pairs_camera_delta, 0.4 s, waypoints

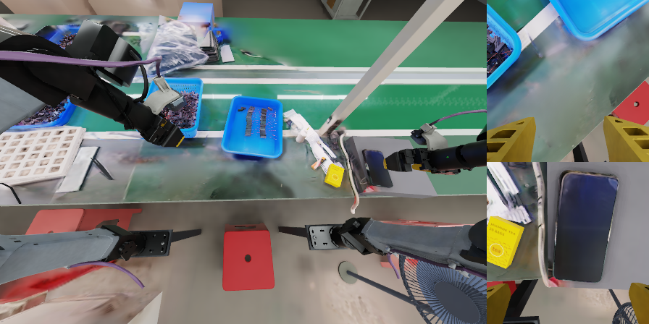R 527 12 452, -3 19 98, 100 5 2, 93. L -201 -83 390, 28 17 94, 75 57 -33, 53. Camera 560, 2 -41 -91

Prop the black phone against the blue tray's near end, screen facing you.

R: position x=+5 y=+6 z=+5 rotation rx=-1.2 ry=+0.2 rz=-0.4 | L: position x=+28 y=-7 z=+0 rotation rx=+0.5 ry=+5.7 rz=+5.1 grip=-8
